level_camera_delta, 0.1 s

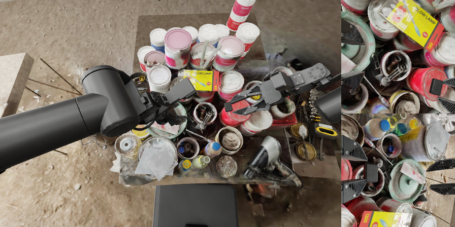R 249 563 242, -65 76 -7, -19 -7 98, 35. L 38 571 219, 44 85 29, 45 7 -89, 50. Camera 845, 1 94 35, 100 -1 0

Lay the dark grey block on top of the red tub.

R533504509496512503489 L461508519497496502501
